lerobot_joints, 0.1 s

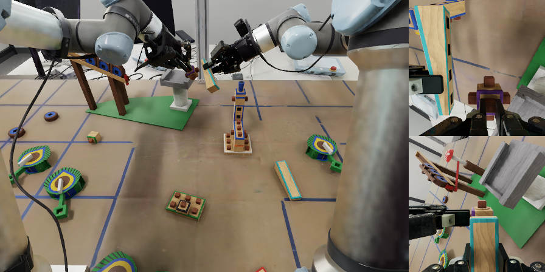R joints 88 -63 90 -119 -32 -22, 660 -34 240, 4 85 -53, 38 -50 -78, 31. L joints -97 -111 -95 -34 64 163, 676 41 238, 38 -49 -78, 5 85 -52, 13. Camera -67 -31 587, 74 2 -67, 2 -100 -1
{"right_j1.pos": 88.5, "right_j2.pos": -62.8, "right_j3.pos": 90.2, "right_j4.pos": -119.3, "right_j5.pos": -31.9, "right_j6.pos": -21.7, "right_grip.pos": 36, "left_j1.pos": -97.4, "left_j2.pos": -111.3, "left_j3.pos": -95.5, "left_j4.pos": -34.3, "left_j5.pos": 64.3, "left_j6.pos": 162.7, "left_grip.pos": 15}

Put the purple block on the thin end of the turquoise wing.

{"right_j1.pos": 88.5, "right_j2.pos": -62.8, "right_j3.pos": 90.2, "right_j4.pos": -119.3, "right_j5.pos": -31.9, "right_j6.pos": -21.7, "right_grip.pos": 0, "left_j1.pos": -97.3, "left_j2.pos": -111.1, "left_j3.pos": -95.7, "left_j4.pos": -33.6, "left_j5.pos": 64.1, "left_j6.pos": 162.6, "left_grip.pos": 0}
